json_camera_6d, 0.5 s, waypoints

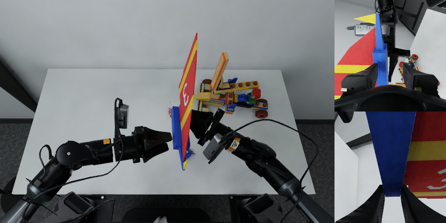R 57 14 588, -85 -49 17, 22 -64 -74, 22. L -7 79 540, 95 -10 29, -17 63 76, 43. Camera 884, 1 -42 -91
{"right": {"position": [0.057, 0.014, 0.588], "rotation": [-0.472, 0.594, -0.652, 0.219, -0.637, -0.739], "gripper": 0.022}, "left": {"position": [-0.007, 0.079, 0.540], "rotation": [0.257, 0.770, -0.584, -0.168, 0.631, 0.757], "gripper": 0.043}}

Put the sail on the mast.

{"right": {"position": [0.086, -0.064, 0.596], "rotation": [-0.619, 0.325, -0.715, 0.380, -0.672, -0.635], "gripper": 0.008}, "left": {"position": [-0.017, 0.072, 0.533], "rotation": [0.275, 0.761, -0.588, -0.125, 0.635, 0.763], "gripper": 0.044}}
